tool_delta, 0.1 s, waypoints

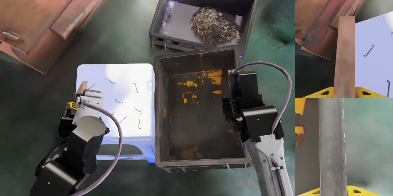R 236 869 293, 20 87 46, 97 -23 1, 13. L -185 771 256, -19 48 86, 92 40 -1, 14. Camera 1102, -2 94 34, 100 3 0

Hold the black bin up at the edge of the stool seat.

R511495488506506507487 L502500501501500501487
